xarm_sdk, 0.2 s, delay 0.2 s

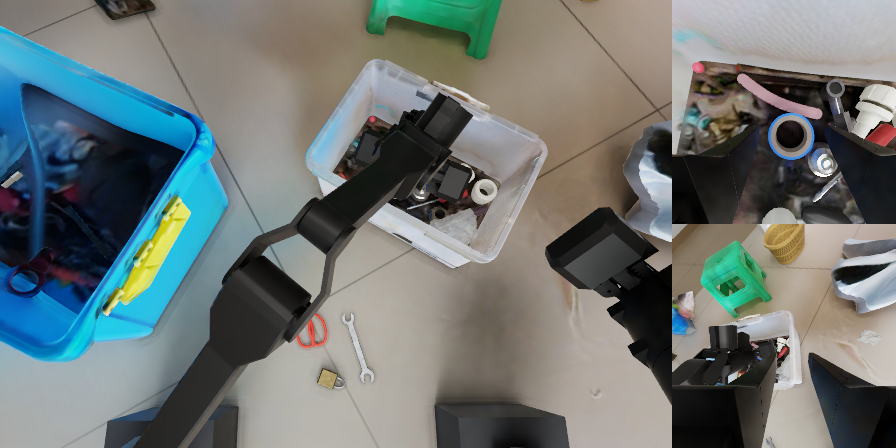R 251 -276 346, 74 -14 -66, -48 -79 -37, 29. L 473 -138 49, 40 -18 -90, -41 -91 0, 62. Camera 155 -2 761, 28 0 -96, -1 -100 0
right.set_servo_cartesian([250.8, -276.1, 346.3, -150.6, -40.9, -51.5])
right.set_gripper_position(283)
left.set_servo_cartesian([473.4, -137.6, 49.4, 180.0, -26.4, -24.4])
left.set_gripper_position(611)

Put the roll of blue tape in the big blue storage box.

right.set_servo_cartesian([250.8, -276.2, 346.3, -150.6, -40.9, -51.5])
right.set_gripper_position(282)
left.set_servo_cartesian([473.8, -137.6, 40.5, 180.1, -26.1, -24.4])
left.set_gripper_position(607)
